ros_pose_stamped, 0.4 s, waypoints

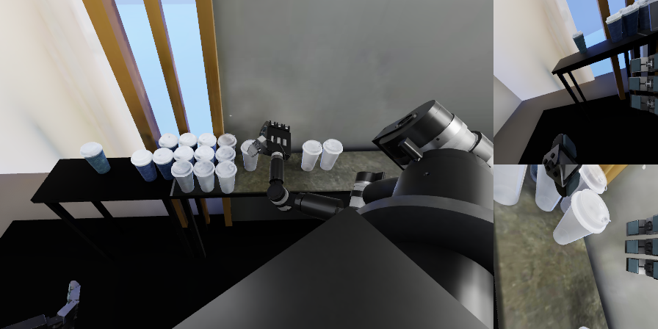R 640 -501 168, 36 21 -91, -26 96 11, 106, tips -111 -45 143, -153 -165 134, -128 -186 133, -102 -204 125. L 480 412 94, 89 31 -34, 32 -95 -3, 114, tips -112 41 144, -162 176 129, -136 197 130, -109 215 121. Base. Head -34 47. Camera 29 -37 880, 57 -38 -73, -55 -83 0
right_pose: {position: {x: 0.6399, y: -0.5005, z: 0.1683}, orientation: {x: -0.119, y: 0.970, z: 0.082, w: 0.198}}
right_gripper: {position: 0.1059}
right_thumb: {thumb_x: -0.1107, thumb_y: -0.0447, thumb_z: 0.1428}
right_index: {index_x: -0.1534, index_y: -0.1646, index_z: 0.1339}
right_middle: {middle_x: -0.1284, middle_y: -0.1862, middle_z: 0.1333}
right_ring: {ring_x: -0.1017, ring_y: -0.2044, ring_z: 0.1254}
left_pose: {position: {x: 0.4797, y: 0.4120, z: 0.0939}, orientation: {x: -0.810, y: -0.126, z: -0.564, w: 0.104}}
left_gripper: {position: 0.1140}
left_thumb: {thumb_x: -0.1116, thumb_y: 0.0414, thumb_z: 0.1441}
left_index: {index_x: -0.1623, index_y: 0.1757, index_z: 0.1290}
left_middle: {middle_x: -0.1358, middle_y: 0.1967, middle_z: 0.1298}
left_ring: {ring_x: -0.1092, ring_y: 0.2155, ring_z: 0.1214}
base: {forward: 0.0000, left: 0.0000, turn_left: 0.000}
head: {pan: -0.600, tilt: 0.813}

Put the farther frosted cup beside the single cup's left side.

right_pose: {position: {x: 0.6563, y: -0.4966, z: 0.1385}, orientation: {x: -0.120, y: 0.970, z: 0.080, w: 0.198}}
right_gripper: {position: 0.1052}
right_thumb: {thumb_x: -0.1105, thumb_y: -0.0450, thumb_z: 0.1427}
right_index: {index_x: -0.1535, index_y: -0.1648, index_z: 0.1339}
right_middle: {middle_x: -0.1285, middle_y: -0.1864, middle_z: 0.1332}
right_ring: {ring_x: -0.1023, ring_y: -0.2051, ring_z: 0.1251}
left_pose: {position: {x: 0.4799, y: 0.4119, z: 0.0940}, orientation: {x: -0.809, y: -0.127, z: -0.564, w: 0.105}}
left_thumb: {thumb_x: -0.1115, thumb_y: 0.0414, thumb_z: 0.1441}
left_middle: {middle_x: -0.1354, middle_y: 0.1962, middle_z: 0.1300}
left_ring: {ring_x: -0.1087, ring_y: 0.2148, ring_z: 0.1217}
base: {forward: 0.0000, left: 0.0000, turn_left: -0.001}
